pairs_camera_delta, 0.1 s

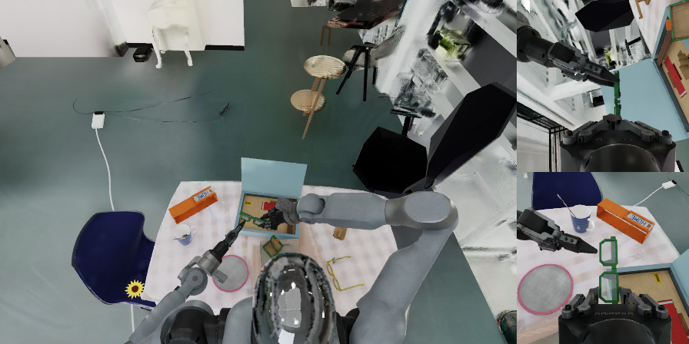R 8 213 1139, -58 29 76, 29 -80 52, 32. L -58 210 1117, 60 -63 50, -22 47 85, 0. Camera 1258, 1 -63 -78

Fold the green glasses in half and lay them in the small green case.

R: position x=+0 y=+0 z=+0 rotation rx=+0.0 ry=+0.0 rz=+0.0 grip=-32 | L: position x=-2 y=-11 z=+15 rotation rx=+0.2 ry=+0.0 rz=+0.0
